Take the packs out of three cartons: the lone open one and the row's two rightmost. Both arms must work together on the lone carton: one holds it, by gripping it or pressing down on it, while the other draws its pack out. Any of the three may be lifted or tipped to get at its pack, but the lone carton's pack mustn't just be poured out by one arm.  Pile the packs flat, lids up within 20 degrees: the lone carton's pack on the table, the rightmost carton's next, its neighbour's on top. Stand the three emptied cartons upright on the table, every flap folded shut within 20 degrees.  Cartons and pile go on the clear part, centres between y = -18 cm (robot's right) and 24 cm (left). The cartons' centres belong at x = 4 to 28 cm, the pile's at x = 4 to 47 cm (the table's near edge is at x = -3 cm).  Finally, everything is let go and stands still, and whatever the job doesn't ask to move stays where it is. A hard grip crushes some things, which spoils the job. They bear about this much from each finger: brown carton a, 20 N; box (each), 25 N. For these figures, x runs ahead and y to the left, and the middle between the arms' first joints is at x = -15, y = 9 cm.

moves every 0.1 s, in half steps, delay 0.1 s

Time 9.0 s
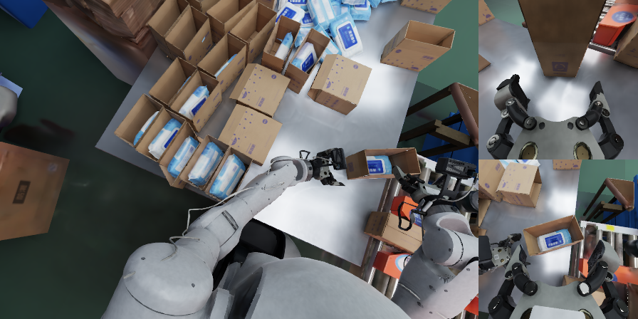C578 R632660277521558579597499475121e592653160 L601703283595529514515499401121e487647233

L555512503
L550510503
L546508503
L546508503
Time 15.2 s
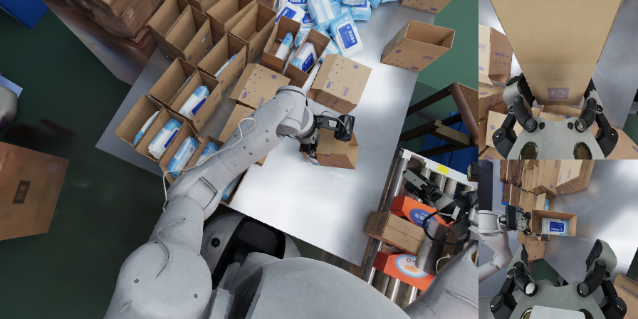C578 R614655274452543576562579495113e603652166 L562674301552585492473508404099e471636261

R424532516500490544494e495500487 L445470525518524538490
R420546514497490543491 L470464508518524536490e477394599
R415544517498490545493 L476462507522522538490e490372598
R410542520500490544490e481504507 L489458502525522539490
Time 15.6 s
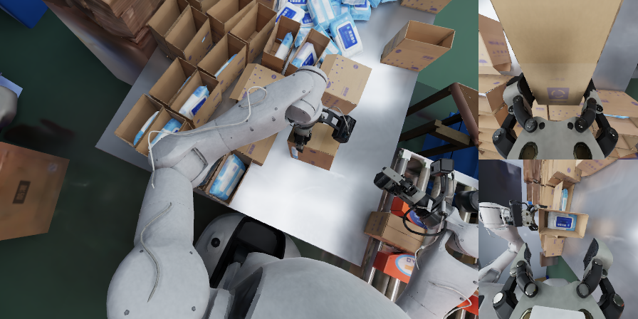C578 R598661278436524573534594499103e599653166 L554667303527596496456508411099e469617278

R411540522500488544493e491502508 L498454497524522537490
R414546515497488543491 L505452493526522536490
R414542520500490544494 L505450497526520536490
R445522513499494526500 L502470503517512520490
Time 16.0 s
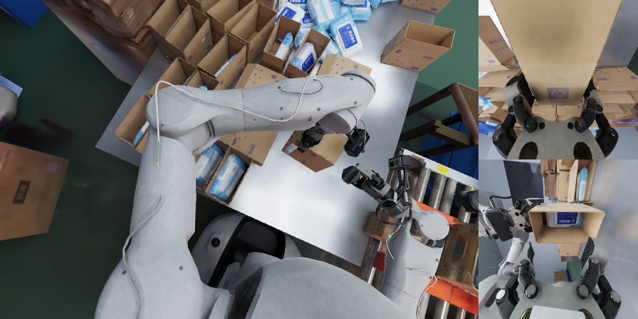C578 R581668281427501568503600501092e595653169 L554659300502600508441507420099e475595289

R480506505498498508500e506500503 L499486514508504507490
Re516498495 L496500509e501488502
L499500505
L499498505
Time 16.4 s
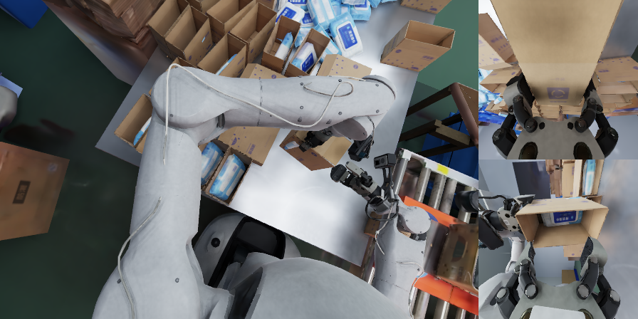C578 R578669282426499567499600500092e594654171 L554657301499599511439508421099e479587291

L499498505
hold
hold
hold
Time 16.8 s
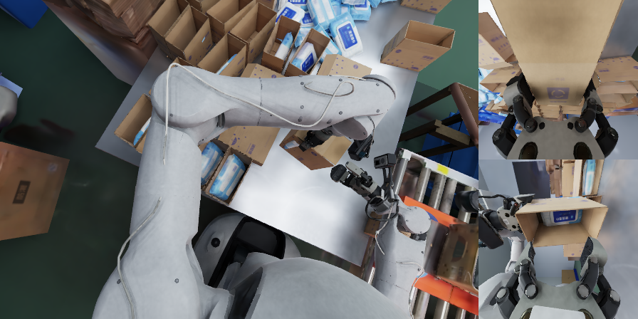C578 R578669282426499567499600500092e594654171 L554657301499599512439509421099e480586291

hold
R488500511 L502500499
R476500523 L502500499501500502490
R466500529 L502500496e513468502
R466500529e506498515 L502500496500500504490e515458503
R466500529e509498516 L501498502503502505490
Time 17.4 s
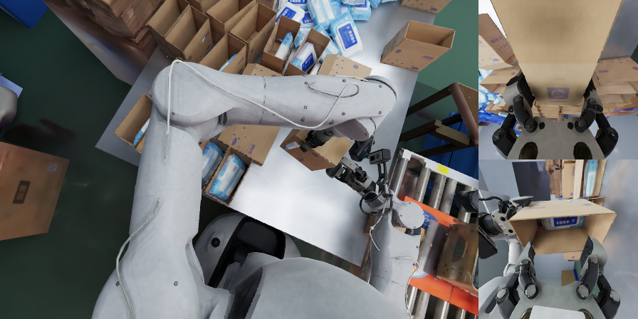C578 R573669288426499568499600501092e593654174 L555657301497599512439508421099e481583291

R467504524 L503498501502502503490
R468502525 L502498496503500505490e520466498
R468500528 L502496496504500507490e528454496
R481500518 L503492498508500509490
